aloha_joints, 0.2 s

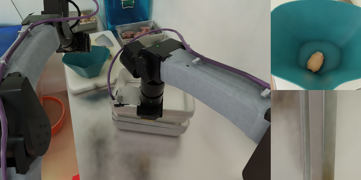R joints 37 119 111 -72 6 -48, 365 17 146, 21 2 -98, 97 -11 20, 10. L joints 3 124 121 -39 0 0, 592 269 234, 75 5 -66, 7 -100 0, 56. Camera 20 52 595, 70 1 -71, 1 -100 0
[0.060, 2.157, 2.115, -0.678, 0.000, -0.001, 0.60, 0.639, 2.077, 1.942, -1.260, 0.111, -0.832, 0.10]

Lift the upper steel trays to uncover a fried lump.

[0.060, 2.160, 2.117, -0.679, 0.001, -0.001, 0.60, 0.663, 1.984, 2.095, -1.347, 0.208, -0.798, 0.00]
